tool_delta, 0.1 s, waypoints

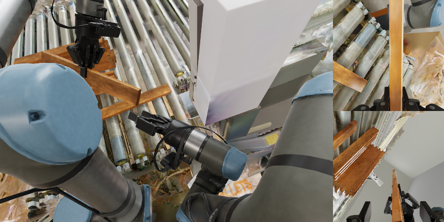R -151 501 281, -86 0 51, -29 -82 -50, 70. L -323 456 422, -31 74 -59, -34 -67 -66, 16. Camera 743, -11 86 49, 99 13 0

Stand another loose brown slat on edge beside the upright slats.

R500500500500500500499 L485505490506502499484
